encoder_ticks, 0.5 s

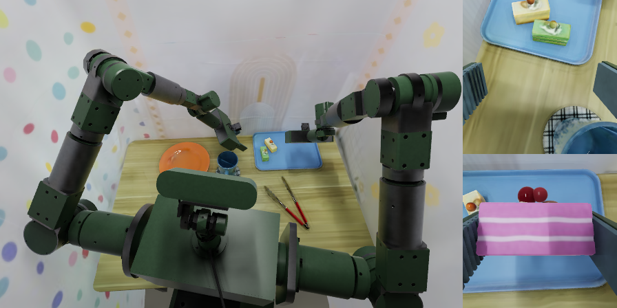R joints 47 102 91 101 -90 -7 93, 532 -232 140, 55 10 -83, 19 -98 0, 64. L joints 137 -112 63 88 -46 15 72, 487 6 136, 26 -51 -82, -89 -46 1, 80. Camera -122 -66 949, 55 10 -83, 17 -99 0
2579,3207,3088,3202,1021,1965,3110,64,3611,779,2765,3053,1528,2221,2872,80

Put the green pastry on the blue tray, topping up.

2493,3276,3285,3087,1129,2185,3087,53,3376,801,2826,3228,1501,2264,2695,81
